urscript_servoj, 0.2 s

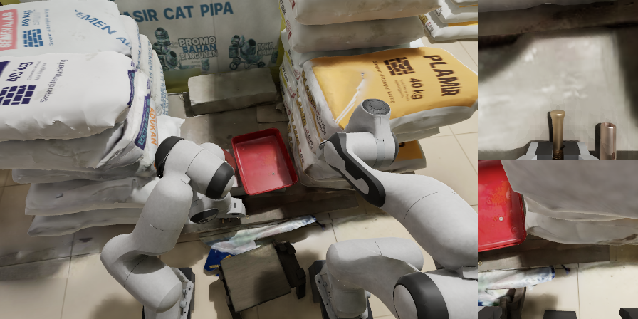R joints 1 -39 -1 -158 0 120 44, 332 -319 423, 1 2 -100, 2 -100 -2, 78. L joints -40 45 11 -147 35 194 -19, 294 117 20, 0 0 -100, -4 -100 0, 7. Camera -152 43 1302, 50 -1 -87, -5 -100 -2
servoj([0.0094, -0.6726, -0.0154, -2.7649, 0.0075, 2.1014, 0.7660]) # right
rq_move(1) # right
servoj([-0.6973, 0.7853, 0.1973, -2.5635, 0.6191, 3.3776, -0.3341]) # left
rq_move(234) # left

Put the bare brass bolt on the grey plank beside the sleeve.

servoj([-0.6945, 0.7777, 0.1946, -2.5683, 0.6223, 3.3746, -0.3330]) # left
rq_move(241) # left
